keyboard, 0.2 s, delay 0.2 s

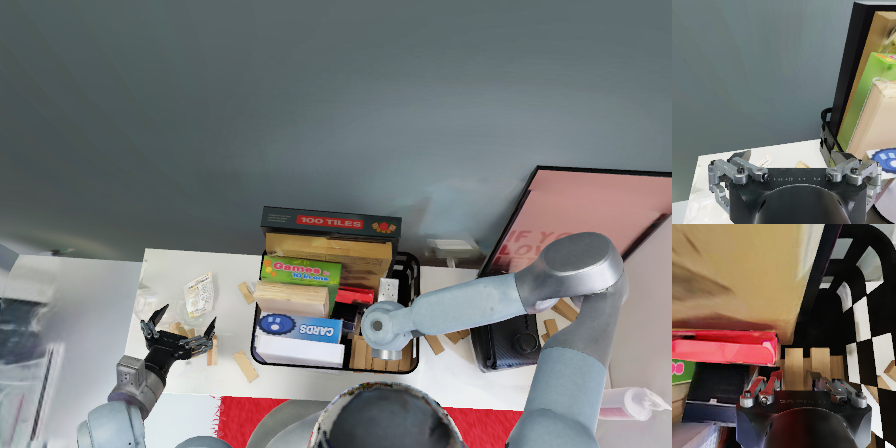R 103 1251 263, 2 96 26, 100 0 -10, 32. L -298 1064 236, 22 56 80, 97 -1 -26, 104. Camera 1284, 0 93 37, 100 0 0

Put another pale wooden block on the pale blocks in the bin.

R> r40 q2 x1
